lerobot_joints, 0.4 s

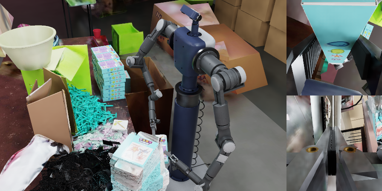R joints -63 74 -18 -78 -102 26 61, 269 49 -69, 29 92 -26, 32 16 93, 0. L joints -80 -76 104 -38 -130 87 41, 245 218 -102, 36 -93 8, 34 21 92, 35. Camera 869 1473 1329, -28 -78 -56, -94 34 0
{"right_j1.pos": -62.9, "right_j2.pos": 73.6, "right_j3.pos": -17.8, "right_j4.pos": -78.1, "right_j5.pos": -102.2, "right_j6.pos": 26.4, "right_j7.pos": 61.4, "right_grip.pos": 0, "left_j1.pos": -80.4, "left_j2.pos": -76.4, "left_j3.pos": 103.8, "left_j4.pos": -37.6, "left_j5.pos": -130.1, "left_j6.pos": 87.1, "left_j7.pos": 41.3, "left_grip.pos": 46}

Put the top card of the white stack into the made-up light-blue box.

{"right_j1.pos": -62.8, "right_j2.pos": 77.5, "right_j3.pos": -17.9, "right_j4.pos": -73.8, "right_j5.pos": -102.9, "right_j6.pos": 26.4, "right_j7.pos": 64.0, "right_grip.pos": 0, "left_j1.pos": -79.9, "left_j2.pos": -76.4, "left_j3.pos": 103.9, "left_j4.pos": -38.9, "left_j5.pos": -130.3, "left_j6.pos": 86.5, "left_j7.pos": 40.6, "left_grip.pos": 43}
